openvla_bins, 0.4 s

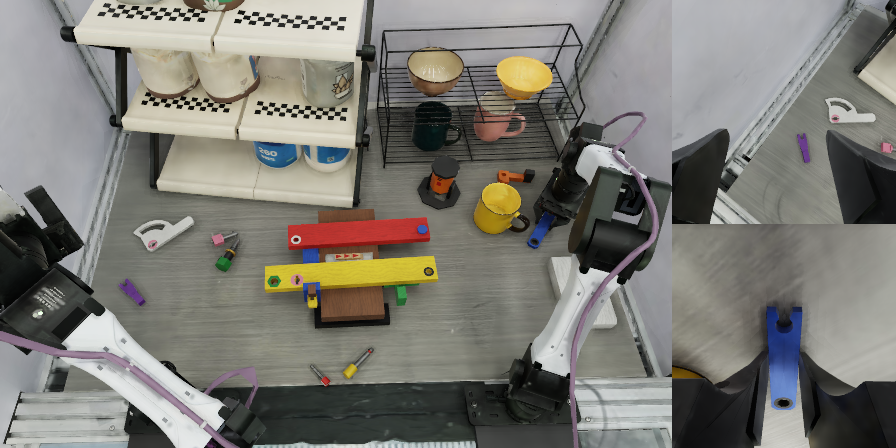R 471 -9 1103, 15 34 93, 82 48 -31, 24. L -446 20 705, -57 -45 69, 80 -51 32, 80. Camera 953, -1 -53 -85

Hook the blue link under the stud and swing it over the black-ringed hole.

130 79 65 134 129 125 0 173 87 191 103 185 218 199
